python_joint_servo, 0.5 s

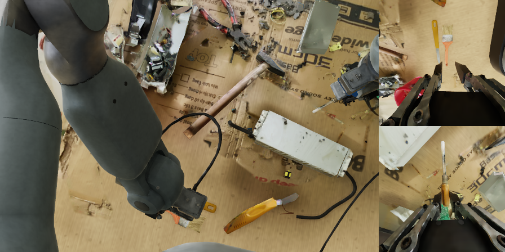R joints -5 66 -58 41 -26 16 -54, 584 -249 74, 10 -1 -100, 75 65 6, 19. L joints -29 -78 128 -118 -78 30 -19, 203 134 137, 0 1 -100, -98 18 0, 32. Camera 104 49 1192, 26 6 -96, 23 -97 0
right.servo_j([-0.091, 1.155, -1.008, 0.722, -0.456, 0.272, -0.936])
right.gripper.move(0.019)
left.servo_j([-0.503, -1.356, 2.240, -2.057, -1.362, 0.518, -0.338])
left.gripper.move(0.032)

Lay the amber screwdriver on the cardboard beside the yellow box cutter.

right.servo_j([-0.121, 0.986, -1.004, 1.037, -0.446, 0.117, -0.982])
right.gripper.move(0.000)
left.gripper.move(0.033)
